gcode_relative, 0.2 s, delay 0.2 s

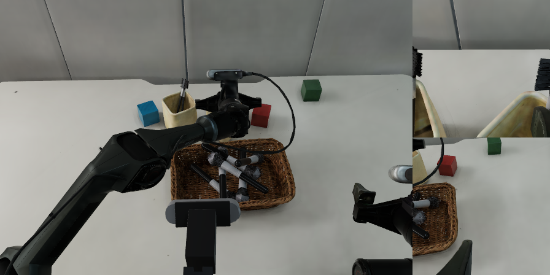R 108 -320 288, 86 -4 -51, -8 -100 -5, 101. L 521 -72 134, 87 3 -49, 3 -100 -2, 4. Camera -240 -1 834, 66 -2 -75, -3 -100 0

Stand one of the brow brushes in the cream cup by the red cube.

T2 G91 G1 X-0.6 Y-0.4 Z-0.8 A0.0 B0.0 C0.0 S0.0
